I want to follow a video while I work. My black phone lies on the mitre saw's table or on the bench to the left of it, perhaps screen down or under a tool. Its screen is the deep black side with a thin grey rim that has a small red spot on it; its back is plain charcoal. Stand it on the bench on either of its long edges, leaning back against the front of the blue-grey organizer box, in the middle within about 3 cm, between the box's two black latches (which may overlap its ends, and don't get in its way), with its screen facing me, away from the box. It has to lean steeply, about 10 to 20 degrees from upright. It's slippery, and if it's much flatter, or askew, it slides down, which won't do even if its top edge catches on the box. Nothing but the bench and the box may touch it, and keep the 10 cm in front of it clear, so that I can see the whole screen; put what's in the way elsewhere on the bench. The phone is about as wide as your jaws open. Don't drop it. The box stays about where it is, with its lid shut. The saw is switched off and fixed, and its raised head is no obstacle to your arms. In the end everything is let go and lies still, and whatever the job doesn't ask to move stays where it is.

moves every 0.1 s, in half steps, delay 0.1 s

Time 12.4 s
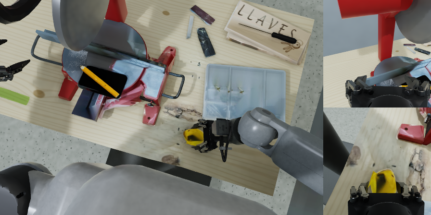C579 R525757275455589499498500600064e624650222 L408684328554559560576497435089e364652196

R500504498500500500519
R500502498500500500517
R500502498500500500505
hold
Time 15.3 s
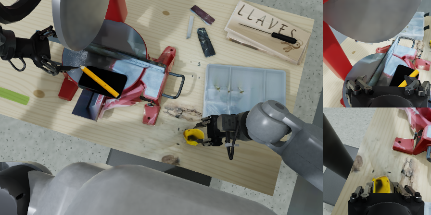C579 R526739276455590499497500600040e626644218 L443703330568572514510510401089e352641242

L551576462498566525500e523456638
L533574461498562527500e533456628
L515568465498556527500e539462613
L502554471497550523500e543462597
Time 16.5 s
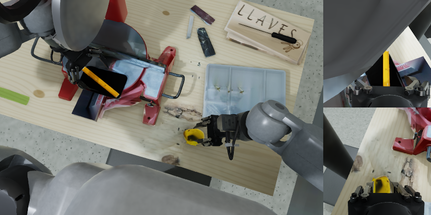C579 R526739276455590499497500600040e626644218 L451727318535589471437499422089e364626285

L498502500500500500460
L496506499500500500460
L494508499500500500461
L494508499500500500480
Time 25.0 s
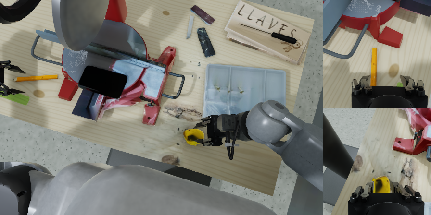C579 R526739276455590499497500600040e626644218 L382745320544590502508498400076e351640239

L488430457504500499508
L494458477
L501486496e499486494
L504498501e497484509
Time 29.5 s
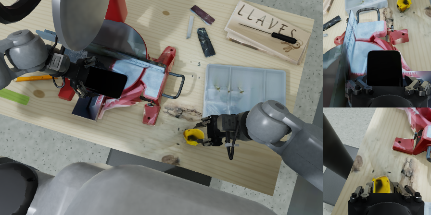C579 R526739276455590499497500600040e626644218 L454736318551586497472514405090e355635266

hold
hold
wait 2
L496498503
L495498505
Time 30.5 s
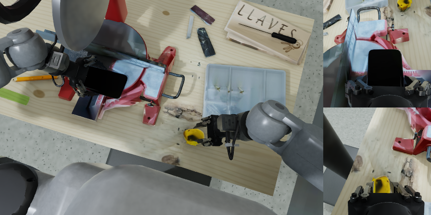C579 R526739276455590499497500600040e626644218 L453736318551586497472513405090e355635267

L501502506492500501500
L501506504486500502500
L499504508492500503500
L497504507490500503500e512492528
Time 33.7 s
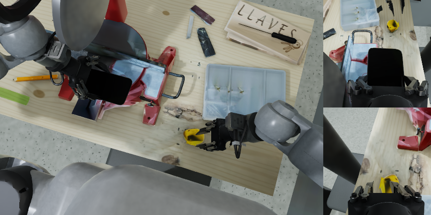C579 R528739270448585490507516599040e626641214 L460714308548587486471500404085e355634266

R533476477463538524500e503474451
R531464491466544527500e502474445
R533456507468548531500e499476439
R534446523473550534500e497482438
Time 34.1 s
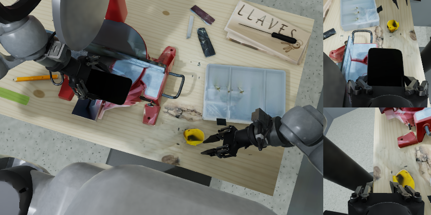C579 R532732265429569486527544586040e627636204 L460714308548587486471500404085e355634266

R540442540477554538500e495486438
R546438552484554539500e493490438
R555442556487552536500e491496443
R559444558493548533500e490500449
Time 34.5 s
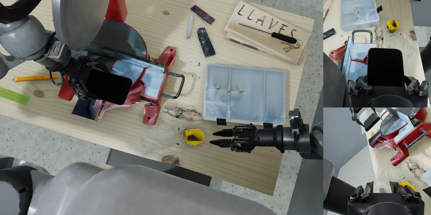C579 R538718273411545507538566564040e626634193 L460714308548587486471500404085e355634266

R561450554496542529500e491504457
R555460544498534525500e491504467
R545472534499526518500e494504477
R531488518500516510500e496502486
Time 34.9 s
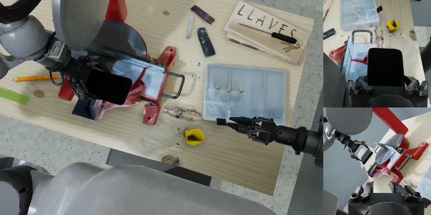C579 R549708284409526531539576552040e624634185 L460714308548587486471500404085e355634266

R515498506499506504500e499502494
R506502501
hold
hold
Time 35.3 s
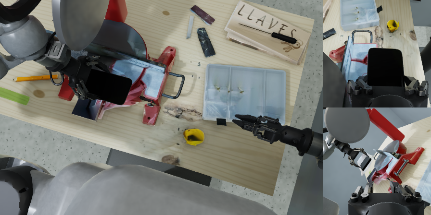C579 R552707285409524535539578549040e624634183 L460714308548587486471500404085e355634266

hold
L504500501e503498508
L520500509504508501490e510496527
L541502518512516502490e520490556
L564502525518524501490e534484576
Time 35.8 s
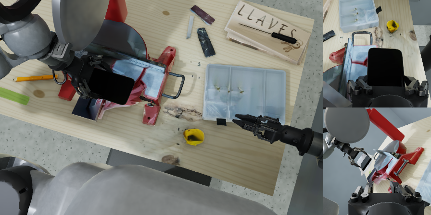C579 R552707285409524535539578549040e624634184 L463714309547587486468502405085e357633271

L582500524523530503490e548478594
L599498524529536502490e564470606
L612496518531542501490e581462611
L624494504533546501490e598456611
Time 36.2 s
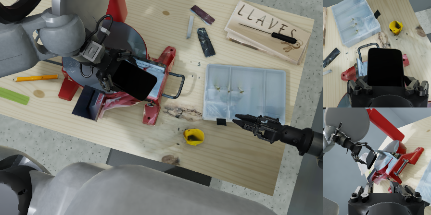C579 R552707285409524535539578549040e624634184 L481713314543590492447518417085e368628290

L633492494534548499490e613450604
L632492478532550497490e623446593
L628496463532550497490e633442577
L620498454530548498490e637442562
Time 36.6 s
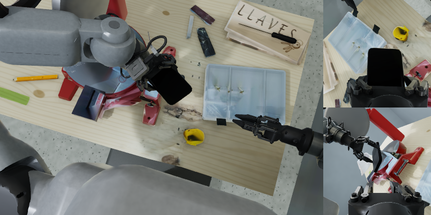C579 R552707285409524535539578549040e624634184 L508712311543590499423536447085e392618310

L607502444526546498490e632446545
L592504442524544496490e624452530
L576506442520540497490e610458516
L559508449516532498490e592466508
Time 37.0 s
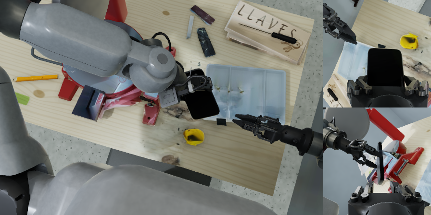C579 R552707285409524535539578549040e624634184 L529712300545589501412544483085e418607319

L543508461512522498490e569476502
L523506480506512499490e538486500
L510502497e512494500
L503500506
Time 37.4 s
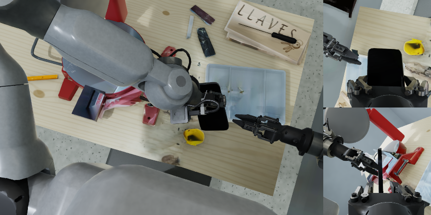C579 R552707285409524535539578549040e624634184 L536714292545589500411545498085e431603320

L503498504
L503498504
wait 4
R475506510e505498518
R431516527e512494553
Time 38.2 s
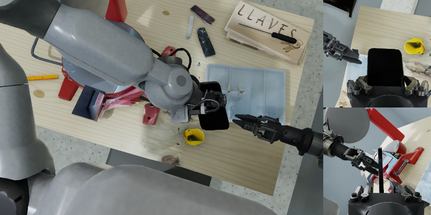C579 R552707286410524536540577549040e624634185 L537714293546589500411546498085e431603320

R414520523e514492565
R444510506e508496539
R482502499
R498502498
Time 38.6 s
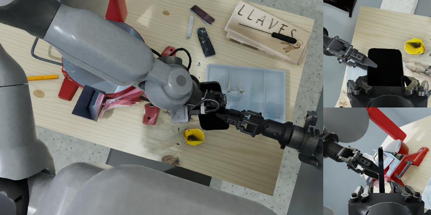C579 R541710290409524535539578549040e626633193 L537714293546589500411546498085e431603320

hold
hold
R498500498502500500461
R498500500502500500461
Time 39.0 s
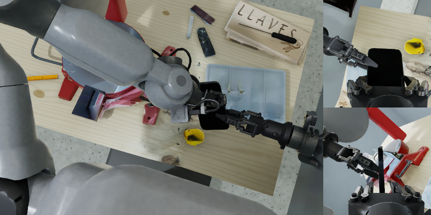C579 R541710290409524535539578549034e626633193 L537714293546589500411546498085e431603320

R498500500500500500473
R500500500500500500490
R500500500500500500490
R500500500500500500490
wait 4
L500500500500500500514
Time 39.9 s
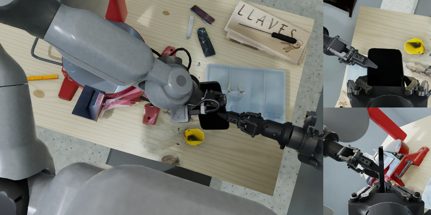C579 R541710290409523535539577550011e626633193 L537714293546589500411546498085e431603320

L500500500500500500505
hold
hold
hold
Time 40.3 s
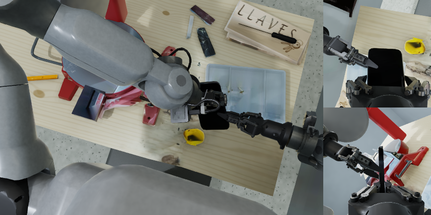C579 R541710290409524535539577549011e626633193 L537713293546589501411546498088e430602320

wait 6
L490476485e487484494
L465430457e460458478
L459420445e451450473
L477456465e475472483
L492490487
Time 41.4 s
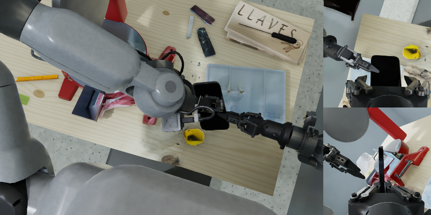C579 R541710290409524535539577550011e626633193 L532703286546589501411546498088e425596317

hold
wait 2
R498504498501496496490e501500504
R495516491506488489490e502496516
R491530481513474478490e505490536
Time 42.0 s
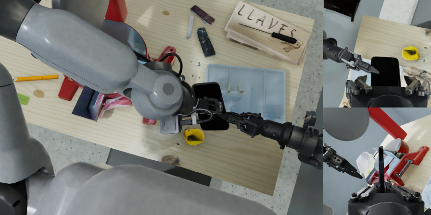C579 R540711289409525533540576551011e626633194 L531702285546589501411546498088e424595316

R496546472517462467490e506482552
R508556473522452458490e506472564
R530566471523446452490e503464572
R557568477523444448490e497452575
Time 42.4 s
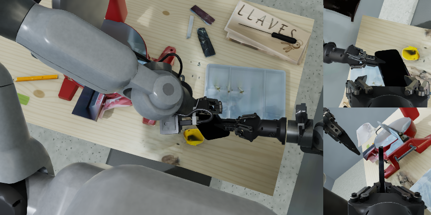C579 R541721282411545511538558572011e627629203 L531702285546589501411546498088e424595316

R584562483522444446490e493444572
R606550494520444444490e487440565
R620538502516450447490e486440555
R615522511513458454490e484444545
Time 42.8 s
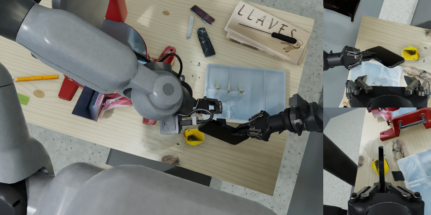C579 R558734277435575488522534591011e626619216 L531702285546589501411546498088e424595316

R597510512509470464490e486454530
R561500513505482479490e491472518
R529500506502494490490e495488507
R509500503
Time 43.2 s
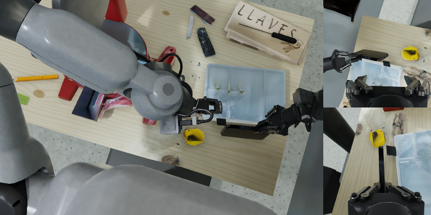C579 R574736279455588482511525596011e623612222 L531702285546589501411546498088e424595316

hold
hold
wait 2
R501504504
R501506506
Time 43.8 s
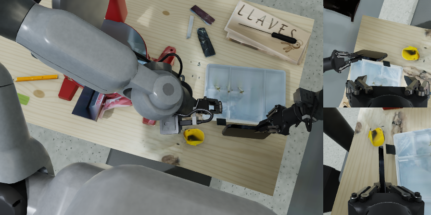C579 R575736279456588482511525596011e623611222 L531702285546589501411546498088e424595316

R501506506
R501506510
R501506510
R501506510
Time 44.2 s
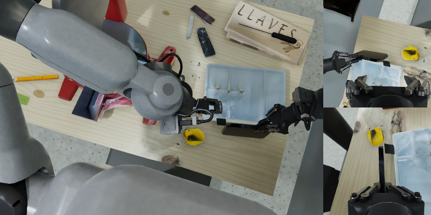C579 R575737280457588482511525596011e623611224 L531702285546589501411546498088e424595316

R500506510
R500506510
R501504508
R501504510
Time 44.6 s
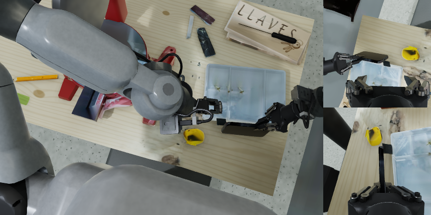C579 R575738281457588482511525596011e622611226 L531702285546589501411546498088e424595316

R500506510
R500506510
R501506508
R501506510
